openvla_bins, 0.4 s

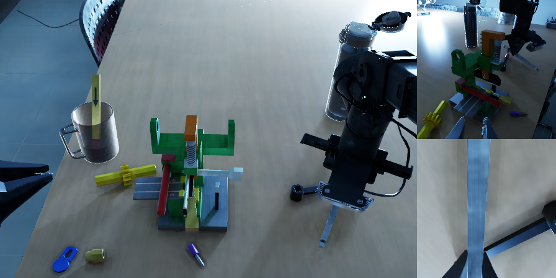R 233 76 747, 1 67 74, -89 -33 31, 10. L -218 46 564, 86 -24 45, 50 61 -62, 15. Camera 600, 0 -76 -65

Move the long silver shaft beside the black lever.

120 138 122 123 169 169 0 128 128 128 128 128 128 41
